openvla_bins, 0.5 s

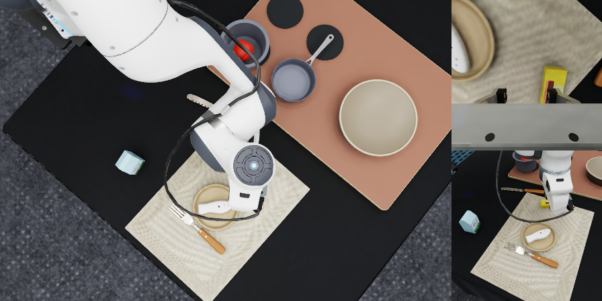R 49 49 810, 1 8 100, 14 -99 8, 51. Camera 880, -1 -9 -100

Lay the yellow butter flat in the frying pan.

140 110 130 128 129 138 166
